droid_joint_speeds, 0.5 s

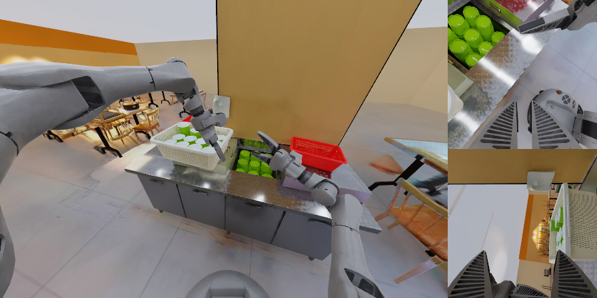R joints -46 -1 30 -96 109 -71 -10, 608 -138 405, 72 66 20, 19 9 -98, 119. L joints -53 35 94 -86 -60 67 -52, 558 32 352, 1 -38 -93, -93 -36 13, 24. Base. Camera 52 24 729, 84 0 -54, 0 -100 0

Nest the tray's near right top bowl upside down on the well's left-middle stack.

[0.00, 0.00, 0.00, 0.00, 0.00, 0.00, 0.00, 0.01, 0.00, 0.00, 0.00, 0.00, 0.00, 0.00, 0.00, 0.80, 0.048, 0.011, 0.017]
